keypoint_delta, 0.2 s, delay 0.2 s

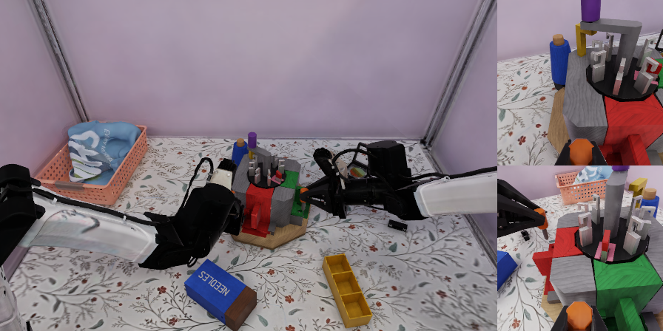R 128 537 525, -89 34 29, 34 8 94, 18. L -43 534 513, 27 34 90, 95 5 -30, 17. Camera 679, 0 65 76, 100 0 0

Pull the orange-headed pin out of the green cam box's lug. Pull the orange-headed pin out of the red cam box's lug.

R538477475571597521573601479 L436470519456599444490598435
